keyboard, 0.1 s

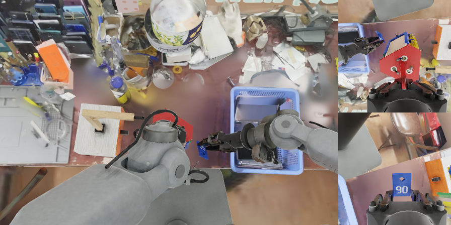R 117 1098 161, -67 75 -3, -72 -63 28, 39. L -2 795 164, 7 93 36, -100 5 8, 10. Camera 1228, 0 97 25, 100 0 0

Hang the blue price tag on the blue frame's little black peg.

R> d1 r4 s3 k3 e3 j1 x10 L> d1 f1 s2 k1 q3 x10
